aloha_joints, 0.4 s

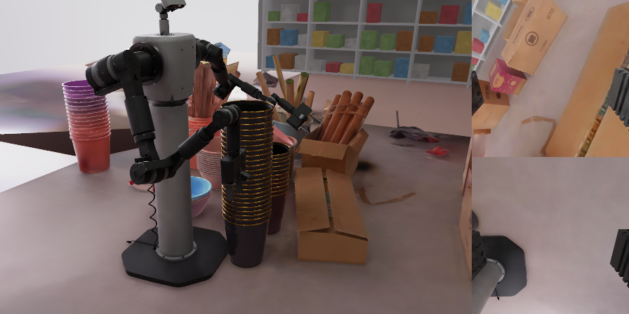R joints -68 75 100 -108 13 130 -6, 486 -426 636, 2 -2 -100, -1 -100 2, 80. L joints -72 -37 105 -108 -3 19 6, 578 601 606, 84 -14 -52, -51 -52 -68, 80. Camera 953 -1671 1252, -33 88 -34, 94 35 0
[-1.258, -0.643, 1.832, -1.890, -0.046, 0.338, 0.108, 1.00, -1.190, 1.303, 1.741, -1.892, 0.226, 2.277, -0.097, 1.00]

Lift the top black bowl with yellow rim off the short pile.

[-1.226, -0.597, 1.842, -1.893, -0.072, 0.277, 0.108, 1.00, -1.190, 1.303, 1.741, -1.892, 0.226, 2.277, -0.097, 1.00]
